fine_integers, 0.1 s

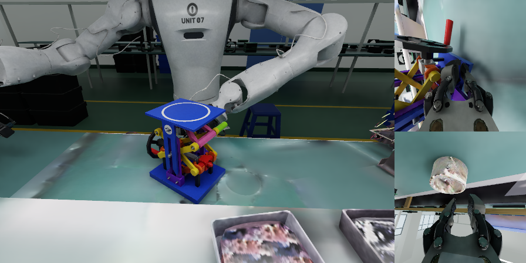R 466 -629 94, 45 -26 -86, 43 90 -5, 28. L 321 -33 29, 39 -69 -61, -69 22 -69, 0. Camera 844 18 394, -87 0 -49, 0 100 0
46628,-62925,9391,5511,25555,-2280,2767,32137,-3289,2941,-13805,24520,-13829,0

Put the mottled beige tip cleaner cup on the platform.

47027,-62932,8877,5648,25620,-1830,2800,31643,-2404,1654,-14013,24747,-13346,0
